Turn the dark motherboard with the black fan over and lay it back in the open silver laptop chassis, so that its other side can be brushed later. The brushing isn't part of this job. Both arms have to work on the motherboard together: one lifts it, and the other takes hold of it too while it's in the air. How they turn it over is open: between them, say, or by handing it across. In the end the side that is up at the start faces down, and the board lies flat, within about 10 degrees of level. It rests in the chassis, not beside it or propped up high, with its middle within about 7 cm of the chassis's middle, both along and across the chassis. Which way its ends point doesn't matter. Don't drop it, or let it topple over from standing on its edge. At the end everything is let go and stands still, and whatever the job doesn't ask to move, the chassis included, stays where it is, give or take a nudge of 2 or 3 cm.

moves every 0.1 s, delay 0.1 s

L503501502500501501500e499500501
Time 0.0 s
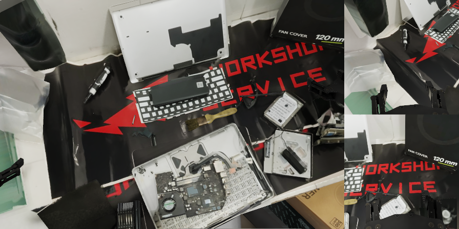C571 R593671333478557579597501526072e589663209 L406672287534557575590503457072e427646171

L511504507501505503500e497502504
L524508514502511505500e493504509
L536511520503516507500e490505514
L547514523504520510500e488506517
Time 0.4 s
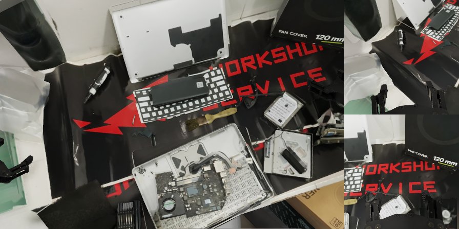C571 R593671333478557579597501526072e589663209 L412675290538558572585509448072e426647173

L558515523506524512500e486506520
L567514520508528512500e484506523
L572515515509531513500e483505525
L575516508509533514500e482504527
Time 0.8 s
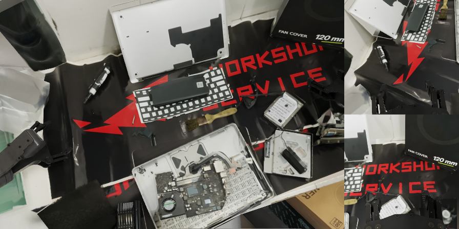C571 R593671333478557579597501526072e589663209 L435682300551561561558528423072e420649181

L577516499510535515500e483502528
L575516490511536514500e483501527
L569516480511536513500e484499526
L560517473511535512500e485497524
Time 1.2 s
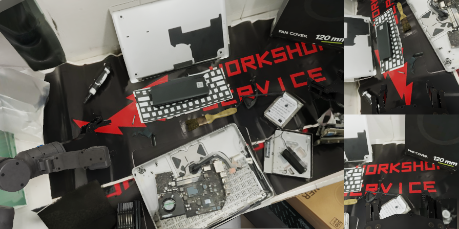C571 R593671333478557579597501526072e589663209 L465690299562567541506548412072e412650192

L552518468510533511500e486496523
L542518466508530510500e487495521
L532516467506526508500e489495518
L523513471505522506500e492496514
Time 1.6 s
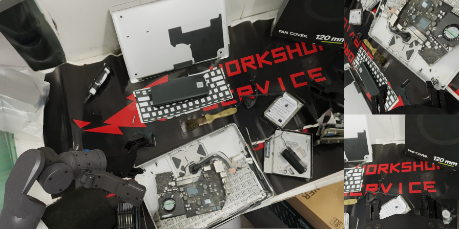C571 R593671333478557579597501526072e589663209 L485698287564574521460555427072e407648200

L515510477504516504500e494497510
L508505487502509502500e496497506
L503501494501504501500e498499503
hold
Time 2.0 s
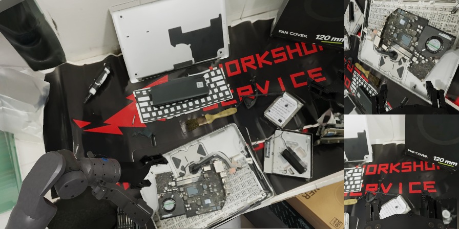C571 R593671333478557579597501526072e589663209 L490701280564576511444556439072e404647204

hold
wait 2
L501504500500504505500
L502508500499508511500
L505506503500509512500e499503537
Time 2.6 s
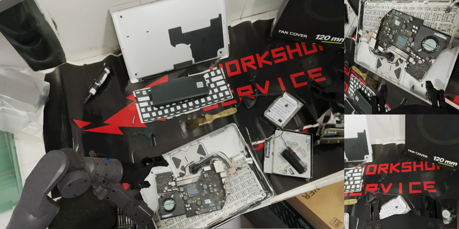C571 R593671333478557579597501526072e589663209 L490703279559580508438552441072e404647207

L506506503501510511500e498500540
L502508502500510512500
L503507503500509512500
L505503503500505506500e501497527
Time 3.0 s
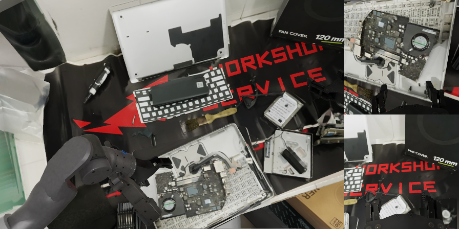C571 R593671333478557579597501526072e589663209 L491706279544590500422538451072e405649220

L505503502500505505500e498492528
L498506502500507509500
L502504502500506508500
L503504502500505507500e499485535
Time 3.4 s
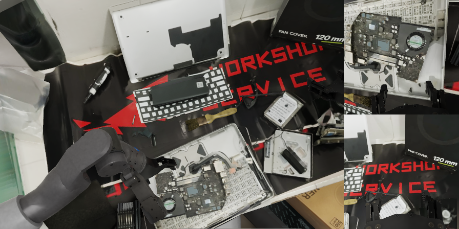C571 R593671333478557579597501526072e589663209 L492708279535594495415530457072e406648231

L501505502500506507500
L499504504501506507500
L501503502500504506500e503485528
L502503501500504506500e504484530
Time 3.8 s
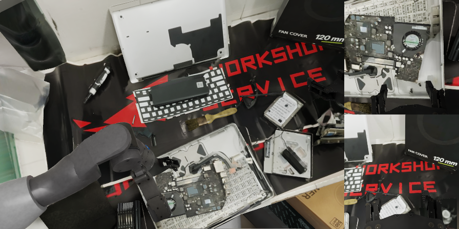C571 R593671333478557579597501526072e589663209 L493710279525597493409521464072e406643244

L501504503501505506500
L502504503501506506500
L502503501500505506500e510484529
L502503502500505507500e511481530
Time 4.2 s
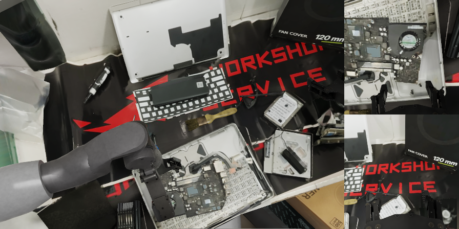C571 R593671333478557579597501526072e589663209 L493711279516598491405513470072e408638254

L501503504501505507500
L502504503500505506500
L501504501500505506500
L501502502500503504500e510488516
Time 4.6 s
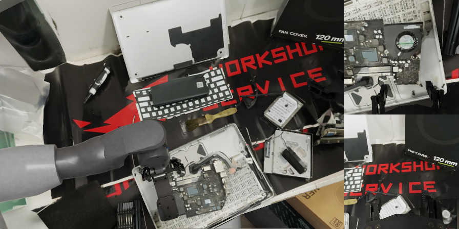C571 R593671333478557579597501526072e589663209 L494713279507599489403504477072e413632263

L501500502e504493508
L500500503
hold
hold
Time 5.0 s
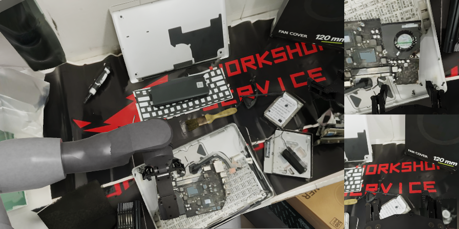C571 R593671333478557579597501526072e589663209 L494713279504599489402502479072e415630267

hold
L500501500
L499503500
L499505500500499500500
L499505499e503485510
L499505498e504482513
L497504503
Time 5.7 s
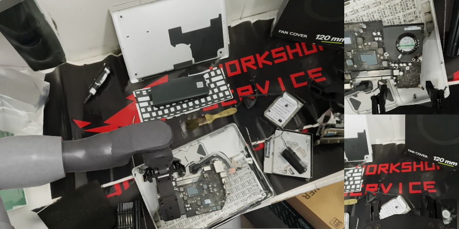C571 R593671333478557579597501526072e589663209 L494715279505599489403502478072e415628269

L498505501
L499504500e505489509
L500504499e506486511
L498504501
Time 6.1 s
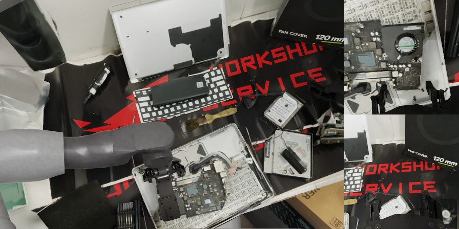C571 R593671333478557579597501526072e589663209 L494717279505599489403502478072e416624272

L499505499
L500505499e506492507
L500503499e507488509
L498501500
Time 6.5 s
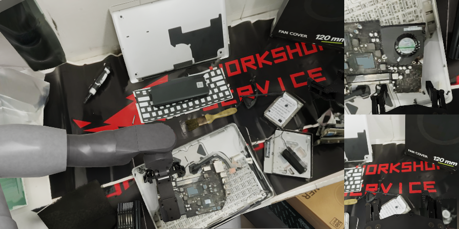C571 R593671333478557579597501526072e589663209 L494718278505599489403502478072e417621274

L500500497
L501500496
L501500497e504493505
L500500498e504493505
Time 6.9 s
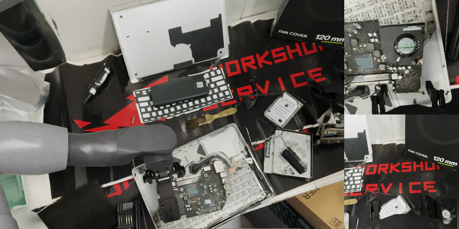C571 R593671333478557579597501526072e589663209 L494719278504599489403502477072e418619275

hold
hold
hold
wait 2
R500500500501500506500 L500500500500500501460
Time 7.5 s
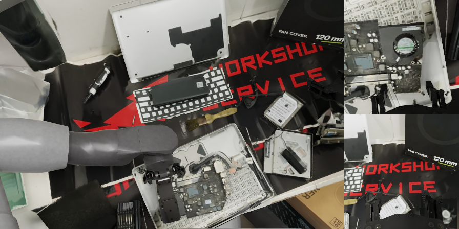C571 R593671333478557579597501526072e589664209 L494719278504599489402502478072e419617276

R499500500502501512500 L500500499500500501460
R502500500502502514500 L500500500500500500460
R501499501502501515500 L500501501500500500460e504491505
R502499501502500515500 L500501500500500500460e505489506
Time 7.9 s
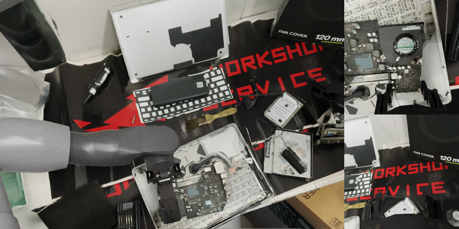C571 R592671332469552580595517526072e586664210 L494718278504599489402501478052e419617276

R502499501502500514500 L499500500501500500460
R494494496501499514500 L501493502501500498490
R485488491500498514500 L504485503501501496490
R482486489500497514500 L512480507503501489490
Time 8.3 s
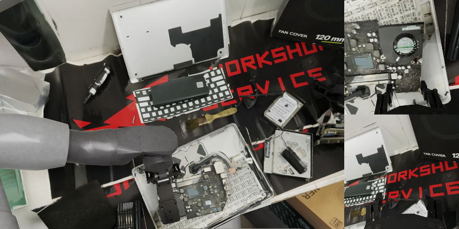C571 R590670331458543580589537527072e584665211 L494717278505599490402503478052e418614277

R481486489500496514500 L517479510504501483490
R482488488499495513500 L516480510504501483490
R482487488498494513500e509498493 L517480510504502483490
R482487488497493512500e514496493 L518479510504502482490
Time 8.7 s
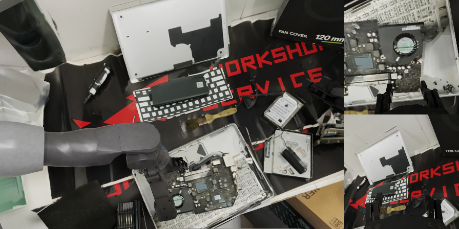C571 R582663326444534576577555533072e583665210 L501709281527596495405526482052e410611272

R482490488496492510500 L516479511504501482490
R480489488496492511500 L516480510504501483490
R480488488496491511500 L517480509504501483490
R481491487495491509500 L517480509504502482490
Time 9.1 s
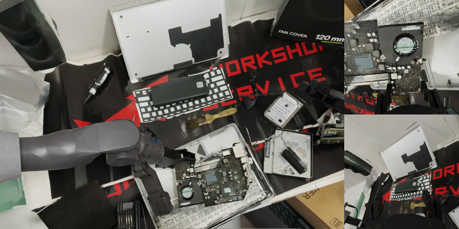C571 R574656321430525567562569538072e589663208 L508701286551586501415550487052e403610265

R482495486494490507500 L517480509503502482490
R481494486494489507500 L516481510503501483490
R481492488494490508500 L516481511504501483490
R481492488493490507500 L515482510503501483490
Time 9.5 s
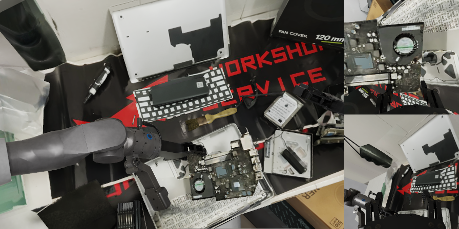C571 R566650316418519554546579541072e604656205 L515693290572570503430572494052e400611261

R481492487493489506500e534476502 L515482511503501483490
R481492487493489506500e533474505 L516481511504501482490
R481492487492489506500 L516481511504501482490
R481491488492489505500 L517481510503502483490
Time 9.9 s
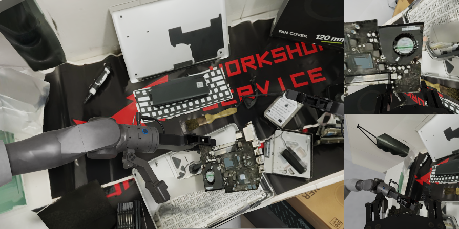C571 R558645310409514539530587538072e617647206 L521685294587549506451587501052e399614260

R481488489493489505500e526474514 L518481510503502483490
R481489489492489504500e526471515 L518480510504501482490e509518502
R481491488491489504500 L517481510504501482490e511520502
R481489488491490504500 L517480510503502482490
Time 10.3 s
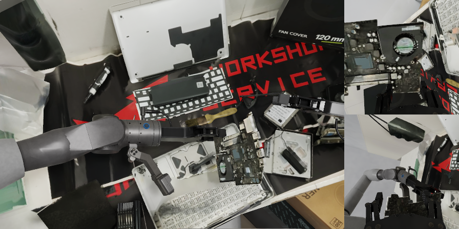C571 R550640305403510522516594531072e626637212 L528677298597525505475596508052e403620261

R481488489491490504500e518472518 L518480510503502482490
R481488489490490503500e518470520 L518480510503501482490
R482489489489491503500 L517481510504501483490
R490495493494495501500 L511489507503501490490
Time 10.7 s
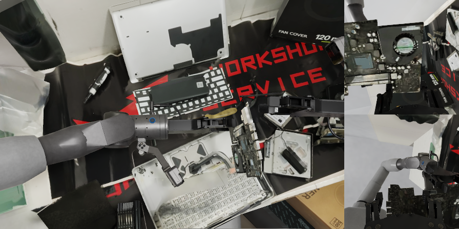C571 R542634300400505507506598518072e631628219 L535668302600499503501599515052e409627264

R497500498e503492504 L504496504501500497490
L501497501
L501497501
L501497501
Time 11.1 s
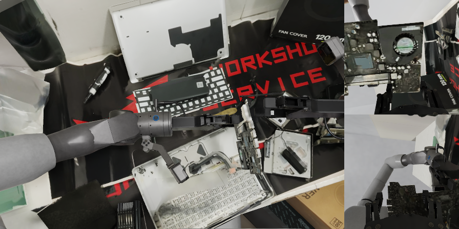C571 R540634298400505504506599515072e633625221 L536667303600494503505599516052e412629265

L501497501
L501497500
L501498500
L501498500
hold
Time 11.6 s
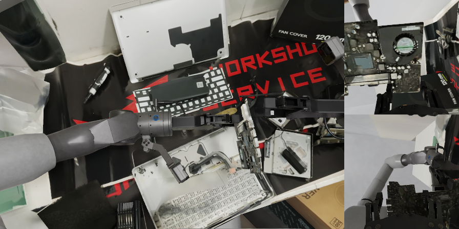C571 R540634298400505504506599515072e633625221 L536667303600494503506598517052e412629265

hold
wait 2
R497500500
R494500499501500500500
R496500499
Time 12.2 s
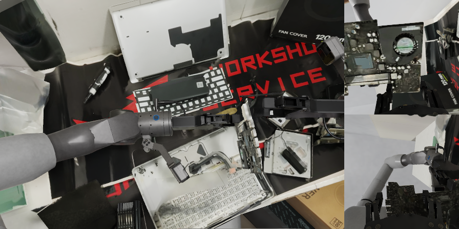C571 R539633298400505504506599515072e633625221 L536667303600493503506598517052e412629265

R495501499e506486504
R494501499501500500500e507483505
R496502498
R496500499
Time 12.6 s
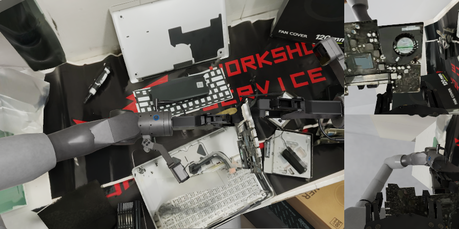C571 R537634298400505504506598516072e634621222 L536667303600493503506598517052e412629265

R495500500
R493500501e502492505
R493500501e503491506
R495501499
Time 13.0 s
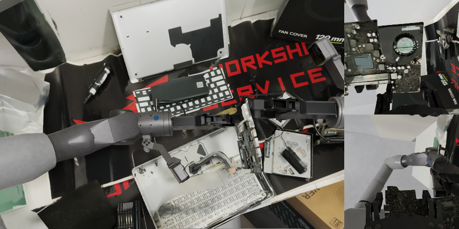C571 R535634298400505504506598517072e635620224 L536667303600493503506598517052e412629265

R494500499
R496501498
R499500498
Re502493501
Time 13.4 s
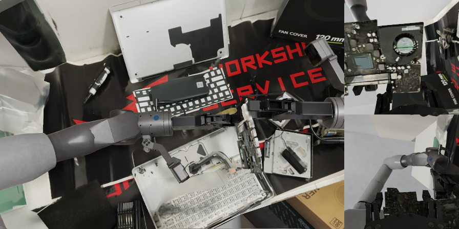C571 R533634298400505504506598517072e635619224 L536667303600493503506598517052e412629265

Re502493501
hold
hold
hold
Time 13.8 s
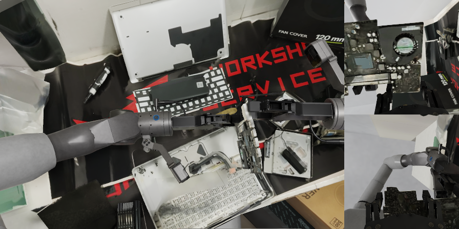C571 R533634297400505504506598517072e635617225 L536667303600493503506598517052e412629265

R500500500500500500460
R500500500500500500460
R499500500500500500460
R499500500500500500460
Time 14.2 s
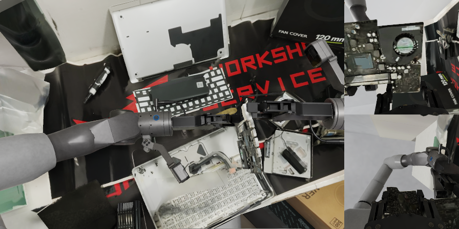C571 R533634297400505504506598517052e635617225 L536667303600493503506598517052e412629265

R500500500500500500460
R500500500500500500460
hold
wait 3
L500500500500500500522
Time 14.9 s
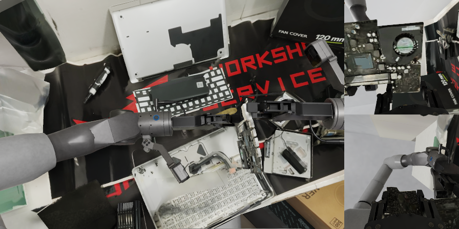C571 R533634297400505504506598517052e635617225 L536667303600493503506598517052e412629265

L500500500500500500522
L500500500500500500518
hold
hold
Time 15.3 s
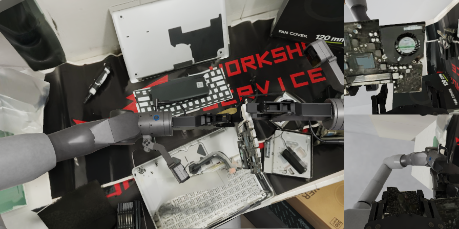C571 R533634297400506504506598516052e635617225 L537666303600493503506598517072e412629265

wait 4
L494501500
L488502500
L489502500
L476490502498499501500
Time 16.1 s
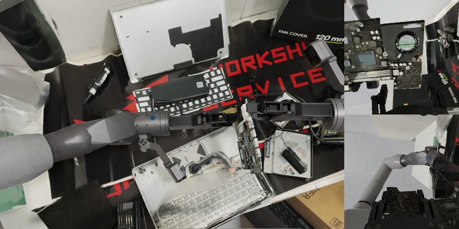C571 R533634297400505504506598516052e635617225 L534666303600493503507598517072e410628264

L461477505496498501500
L453472509497497502500
L454470508497497502500
L453470508497497501500
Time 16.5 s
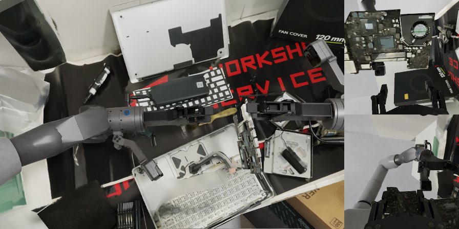C571 R533634297400505504506598516052e635617225 L519658305600495506505599511072e400620257

L453470508497497501500
L454470509497497502500e477480468
L454470508498497502500e480482467
L453470508497497501500
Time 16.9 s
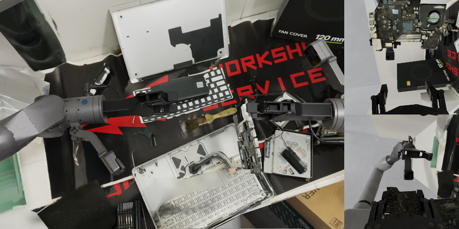C571 R533634297400505504506598516052e635617225 L500645307600497509502600506072e390610245

L453471508497497501500
L454470509498496502500
L453471510497496502500
L471483507
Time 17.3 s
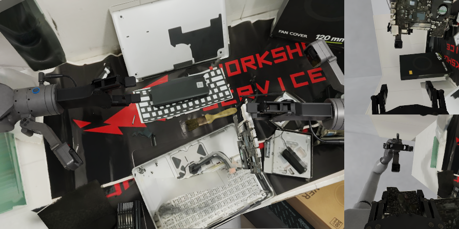C571 R533634297400505504506598516052e635617225 L481633309599499513501600500072e385603234

L490495504
hold
hold
R497506498502499492490
R494512496505497484490
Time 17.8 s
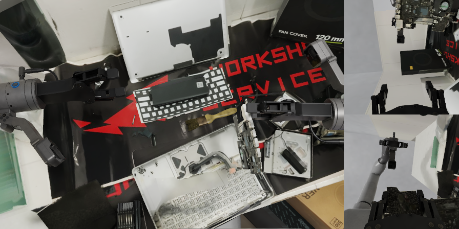C571 R533635297400508504508598517052e635617225 L476631310599500515500600500072e384601230

R491515493506496482490
R489517492506496482490
R487520491505496482490
R486521491506496483490
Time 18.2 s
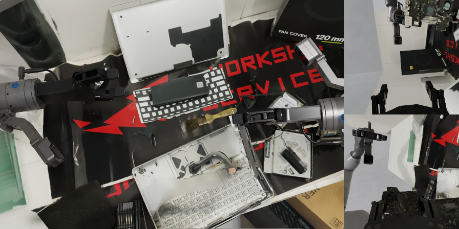C571 R530643295406533501532591526052e636615227 L476631310599500515500600500072e384601230

R485523490506496483490e499496513
R484525490506496482490e498497515
R484527489506496482490
R482527489506496483490
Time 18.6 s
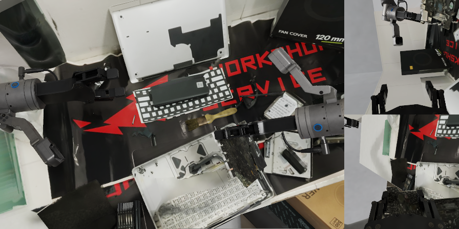C571 R525654291418557501554577536052e634615233 L476631310599500515500600500072e384601230

R482529488505496483490
R482528488505496484490
R488518492503497490490
R488518492503497490490
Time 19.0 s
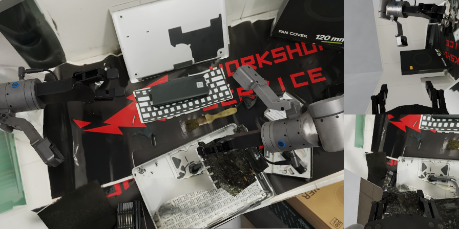C571 R518665287433574503568559544052e630619241 L476631310599500515500600500072e384601230

R488528493504497486490e485508525
R486522489503496490490e486507522
R488523491503497490490
R488529492504498487490
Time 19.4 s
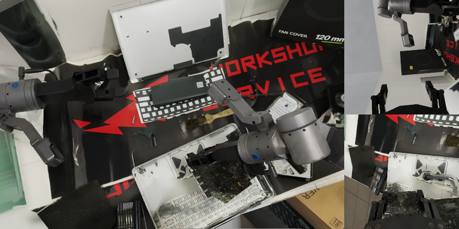C571 R514675284446584505575545549052e624623249 L476631310599500515500600500072e384601230

R486526490503497489490
R487526492503497489490
R488531494504498488490
R486533491503497488490
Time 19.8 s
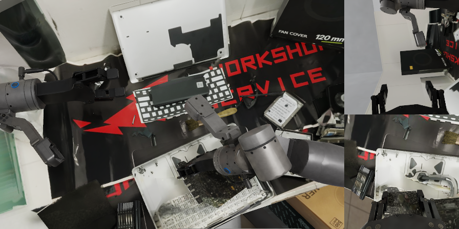C571 R510686281461591509580529553052e614628257 L476631310599500515500600500072e384601230

R488534490503497489490e471506523
R489535490503497489490e471502523
R492532494503497489490
R493522496502498493490
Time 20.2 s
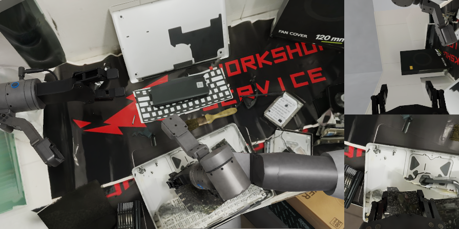C571 R505700277475596513581513557052e602632265 L476631310599500515500600500072e384601230

R495520497502499495490e483496513
R497521497501500495490e484492515
R499517500502499495490
R499513500502499496490
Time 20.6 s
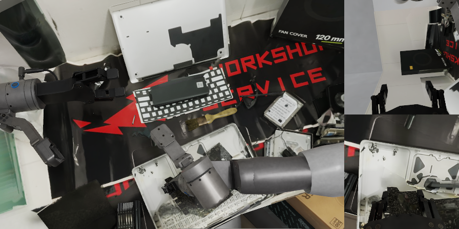C571 R503708276482597515581506558052e594632270 L476631310599500515500600500072e384601230

R499512499501499497490e489493510
R499511498e490488512
R501508502502499498490
R501507502502500497490
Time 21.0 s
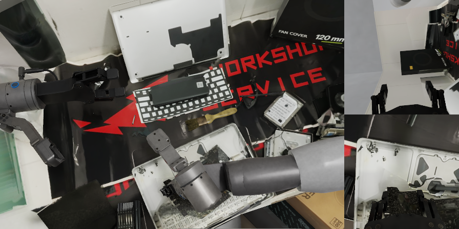C571 R502712275485598515581503559052e590630273 L476631310599500515500600500072e384601230

R499507500
R499508499e490490510
R500506499500499499490e490486511
R502501504502499498490
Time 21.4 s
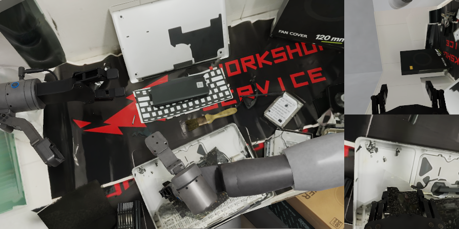C571 R501715274486598515581502559052e587628275 L476631310599500515500600500072e384601230

R501500503
hold
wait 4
R500504500
R500506500
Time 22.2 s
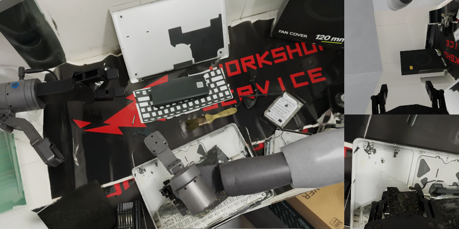C571 R502715275487598517581500559052e586626276 L476631310599500515500600500072e384601230

R500505499
R500505499e495492506
R500507499e494491507
R501503502
